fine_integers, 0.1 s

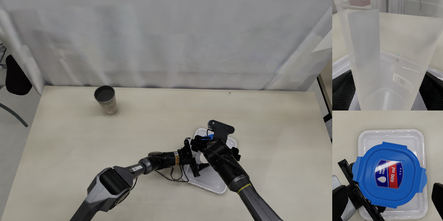R 338 -209 202, 38 -16 -91, -35 -94 1, 99. L 358 -211 56, 19 -95 -23, -98 -20 1, 72. Camera 64 -37 992, 47 0 -88, 1 -100 1
33797,-20897,20165,29383,-5322,6347,9877,35807,-21128,5556,15515,-12501,12082,7204

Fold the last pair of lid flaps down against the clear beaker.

33992,-20694,20455,28216,-8196,6243,9940,35798,-21127,5555,15523,-12498,12086,6509
